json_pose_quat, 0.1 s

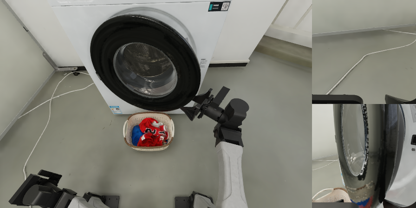R 384 -201 376, 64 77 0, 77 -64 0, 73. L 74 490 146, 29 91 -29, 95 -30 1, 73. Camera 36 -73 844, 60 3 -80, 1 -100 -3
{"right": {"position": [0.384, -0.201, 0.376], "rotation": [0.298, -0.642, -0.299, -0.640], "gripper": 0.073}, "left": {"position": [0.074, 0.490, 0.146], "rotation": [0.350, -0.647, -0.478, -0.480], "gripper": 0.073}}

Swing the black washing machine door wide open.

{"right": {"position": [0.328, -0.173, 0.372], "rotation": [0.333, -0.635, -0.320, -0.619]}, "left": {"position": [0.040, 0.494, 0.121], "rotation": [0.389, -0.608, -0.517, -0.459]}}
